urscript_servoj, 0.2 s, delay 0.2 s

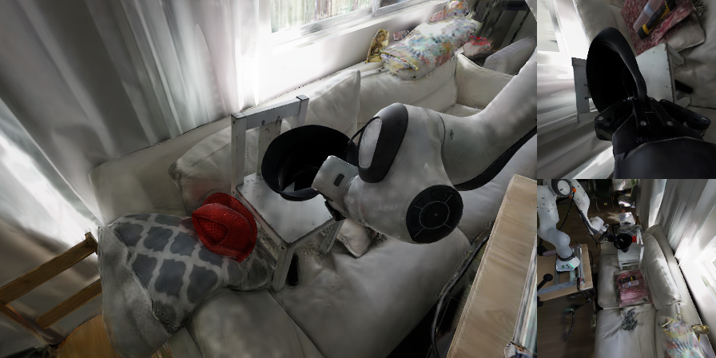R joints 48 22 -18 -139 -99 141 66, 498 145 388, 66 -42 -62, -53 33 -78, 11. Camera 273 534 843, 53 -50 -69, -73 -68 -7
servoj([0.8400, 0.3848, -0.3165, -2.4293, -1.7270, 2.4562, 1.1478])
rq_move(222)

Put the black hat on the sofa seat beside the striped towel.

servoj([0.8300, 0.3489, -0.3405, -2.4742, -1.7252, 2.4480, 1.1583])
rq_move(255)
